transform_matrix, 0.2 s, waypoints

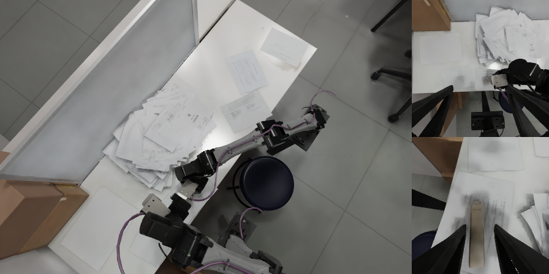R 264 254 47, -9 58 -81, 99 14 -1, 44. L 278 348 321, 49 -3 -87, -3 -100 1, 90. Camera 204 217 1166, 13 -17 -98, -80 -60 0
right matrix: -0.109 0.990 -0.089 0.264 0.803 0.141 0.579 0.254 0.586 -0.008 -0.811 0.047; gripper: 0.044
left matrix: 0.874 -0.032 0.485 0.278 -0.022 -0.999 -0.026 0.348 0.486 0.012 -0.874 0.321; gripper: 0.090

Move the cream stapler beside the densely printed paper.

right matrix: -0.093 0.992 -0.084 0.259 0.813 0.124 0.569 0.253 0.575 -0.015 -0.818 0.031; gripper: 0.043
